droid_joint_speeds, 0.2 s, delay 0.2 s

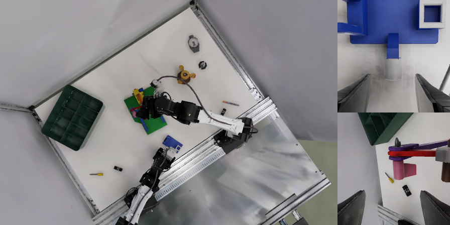R joints 39 96 99 -38 -4 65, 341 33 319, 59 58 -56, -10 -64 -76, 63. L joints -63 64 19 -3 4 3, 107 69 35, 25 -64 -73, -93 -37 1, 47. Camera 205 -15 1425, 6 -4 -100, -56 -83 0

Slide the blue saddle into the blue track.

[0.00, 0.00, 0.00, 0.00, 0.00, 0.00, 0.25, 0.00, 0.18, -0.03, 0.21, 0.00, -0.01, 0.44]
